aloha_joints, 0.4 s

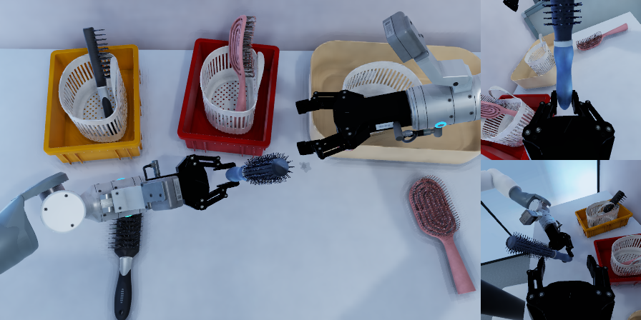R joints 107 52 -119 -78 91 4 66, 466 -101 293, -3 94 -34, 97 -5 -23, 71. L joints -67 53 95 -96 -40 -22 -16, 450 4 153, 32 -92 -21, -87 -20 -45, 23. Camera 148 -2 852, 43 -1 -90, 1 -100 2
[-1.171, 0.933, 1.662, -1.677, -0.692, -0.385, -0.278, 0.32, 1.868, 0.901, -2.076, -1.355, 1.586, 0.073, 1.153, 0.99]

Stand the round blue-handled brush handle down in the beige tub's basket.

[-1.152, 0.860, 1.628, -1.502, -0.932, -0.472, -0.554, 0.00, 1.783, 0.936, -2.022, -1.393, 1.644, -0.129, 1.137, 1.00]
